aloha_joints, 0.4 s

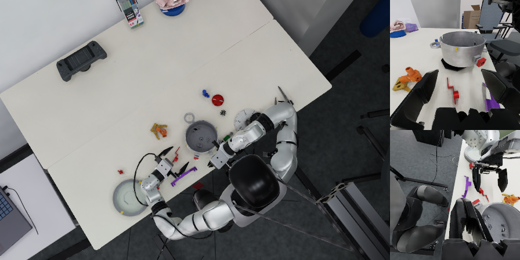R joints -76 -55 63 -46 70 45 8, 157 51 127, -5 76 -64, 98 16 12, 0. L joints -21 57 -24 19 -44 -17 -70, 257 130 70, 18 -95 -26, -98 -19 1, 81. Camera 76 163 1440, 17 -10 -98, -56 -83 -1
[-0.373, 0.989, -0.419, 0.333, -0.774, -0.304, -1.227, 1.00, -1.332, -0.962, 1.093, -0.799, 1.216, 0.786, 0.147, 0.00]

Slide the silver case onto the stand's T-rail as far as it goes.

[-0.373, 0.989, -0.419, 0.333, -0.774, -0.304, -1.227, 1.00, -1.029, -1.108, 1.045, -0.911, 1.202, 0.577, -0.101, 0.00]
